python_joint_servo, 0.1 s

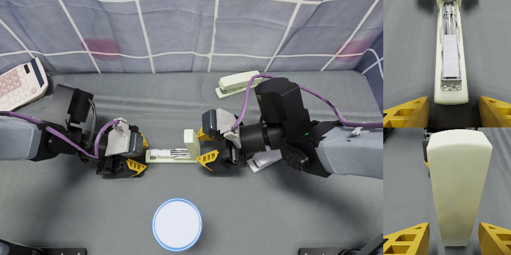R joints 32 96 34 18 -50 -34, 227 -19 64, -1 89 -45, 100 0 -3, 40. L joints -16 97 33 -7 51 66, 225 115 12, -1 -80 -60, -100 1 1, 41. Camera 53 2 554, 41 0 -91, 0 -100 0
right.servo_j([0.565, 1.682, 0.600, 0.318, -0.871, -0.593])
right.gripper.move(0.040)
left.servo_j([-0.274, 1.698, 0.568, -0.116, 0.884, 1.150])
left.gripper.move(0.041)

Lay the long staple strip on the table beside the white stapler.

right.servo_j([0.536, 1.646, 0.602, 0.282, -0.911, -0.623])
left.servo_j([-0.286, 1.628, 0.598, -0.204, 0.859, 1.128])
